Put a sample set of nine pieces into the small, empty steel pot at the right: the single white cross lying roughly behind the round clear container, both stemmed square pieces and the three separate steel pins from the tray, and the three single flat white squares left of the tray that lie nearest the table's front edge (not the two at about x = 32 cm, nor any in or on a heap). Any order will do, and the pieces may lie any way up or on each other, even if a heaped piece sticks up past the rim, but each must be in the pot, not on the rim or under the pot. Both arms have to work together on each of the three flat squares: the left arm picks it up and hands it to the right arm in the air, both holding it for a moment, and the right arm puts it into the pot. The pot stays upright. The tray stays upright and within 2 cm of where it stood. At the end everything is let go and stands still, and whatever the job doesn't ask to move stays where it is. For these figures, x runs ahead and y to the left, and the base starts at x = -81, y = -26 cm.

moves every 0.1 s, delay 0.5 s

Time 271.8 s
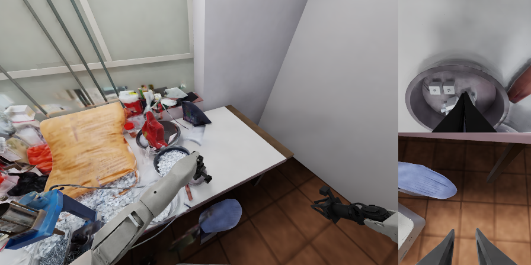C543 R649684307474584548588500548030e674557209 L497700355502600503433503426001e435637263 E500542

L501498500
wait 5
L501502500500500500509
L502505501
L502505501
L502506500
L504506500
L505505500
L504505499e500497504
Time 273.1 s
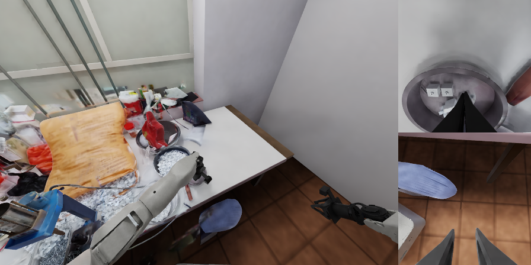C543 R649684307474584548588500548030e674557209 L497701355502600502433503425001e434637264 E500542

L504506500e499496504
L501504500
L497503501
L498502501
L500503501
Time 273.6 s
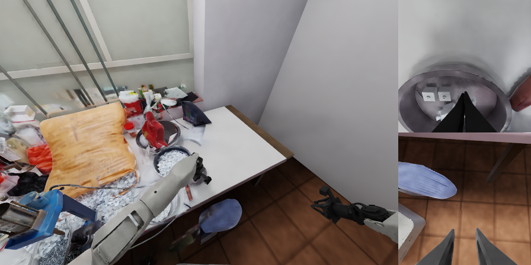C543 R649684307474584548588500548030e674557209 L498705355502600502433503425001e435637264 E500542

L501503500
L501504500
L501504500
L501502500
hold
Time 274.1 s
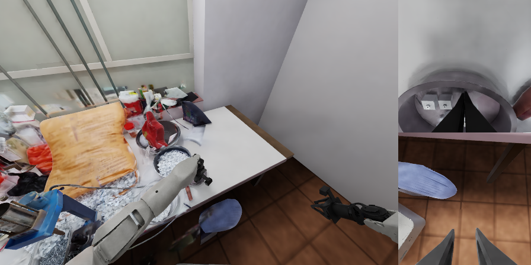C543 R649684307474584548588500548030e674557209 L498707354502600502433503426001e435637265 E500542

L502500500
L502500499
L502499499
L502499500
L502499500
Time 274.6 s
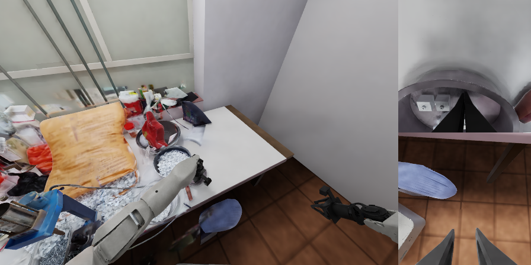C543 R649684307474584548588500548030e674557209 L497708355502600502434503425001e435637265 E500542

L502499500
hold
hold
hold
L499500499500500500514
L500499500500500500511
L500499500500500500507
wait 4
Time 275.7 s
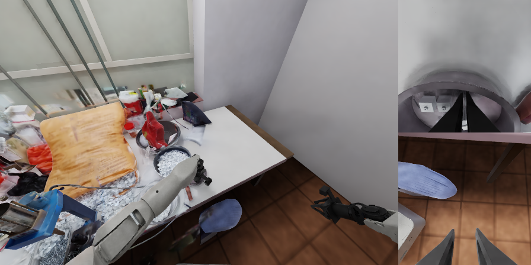C543 R649684307474584548588500548030e674557209 L498708355502600502434503425011e435637265 E500542

hold
L499488497
L499477494
L497460488500499499500
L491451484500497498500
L480463480500494497500
L473481476500491495500e458493480
L469494470499490495500e455492475
L474499479499494498500
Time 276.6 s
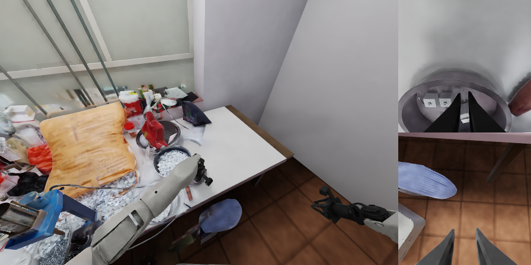C543 R649684307474584548588500548030e674557209 L499700352502600502433502426011e431636263 E500542

L476500480499494498500
L478498479499491494500
L474496474500489493500
L474503478499492497500e471491478
L475505476498492497500e471489478
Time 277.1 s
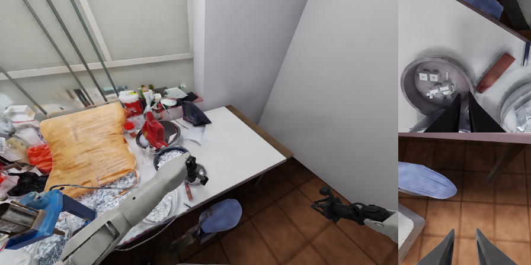C543 R649684307474584548588500548030e674557209 L487689342508600502443507418011e416634255 E500542

L475498477499491495500
L471495476500489494500
L475502478498493497500
L477505475497493497500
L477500476499491495500
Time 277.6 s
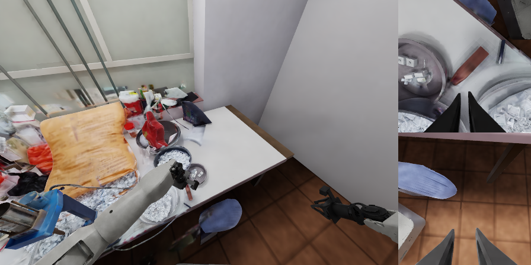C543 R649684307474584548588500548030e674557209 L478689334517599503457510410011e404632243 E500542

L472497472499489494500
L475503476498493497500
L477504476498493497500
L479500477499491495500
L485499480499493496500
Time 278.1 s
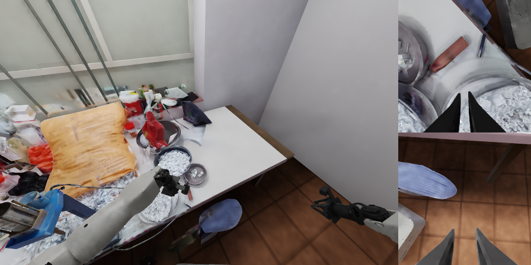C543 R649684307474584548588500548030e674557209 L468687326526596507472515405011e393628231 E500542

L479503478498494498500
L487501486499496498500
L492500489499497498500
L487500486499495498500
L489498487499495497500
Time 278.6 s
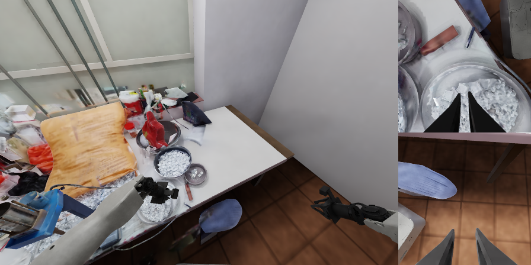C543 R649684307474584548588500548030e674557209 L455686316532594511487515402011e385623217 E500542

L483501480498494497500
L488502484498495497500
L484501481498494497500
L487500485499496498500
L491500488499497498500
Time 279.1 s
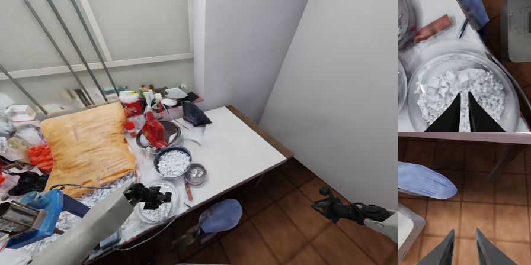C543 R649684307474584548588500548030e674557209 L449686312535593514496516401011e381619209 E500542

L488500486499496497500
L490499487499495497500
L484500482499494497500
L489502482498496497500
L486501480498494496500
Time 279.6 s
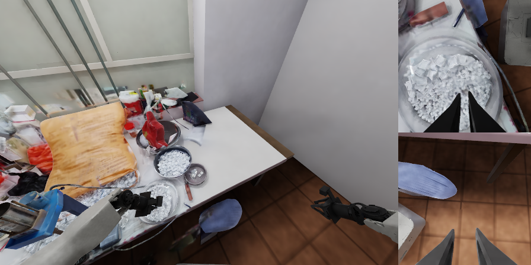C543 R649684307474584548588500548030e674557209 L442687306537592515506514401011e377614199 E500542

L488500484499495497500
L492500487499497498500
L490501484499496497500
L491498488500495496500
L482500481499492496500
